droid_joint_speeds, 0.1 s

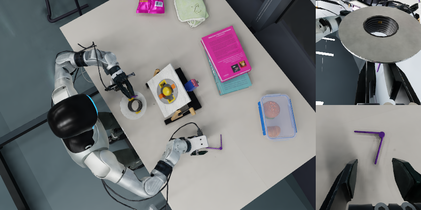R joints -46 -62 47 7 96 15 -49, 386 -277 51, 71 -33 -62, -38 -92 5, 48. L joints -27 64 -6 -24 101 -36 51, 219 40 208, 3 -100 -5, 95 4 -32, 12. Camera 157 -260 1229, 12 20 -97, 85 -53 0

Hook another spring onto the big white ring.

[-0.13, 0.27, 0.02, 0.33, -0.05, -0.03, -0.18, 0.42, 0.00, 0.00, 0.00, 0.00, 0.00, 0.00, 0.00, 1.00]
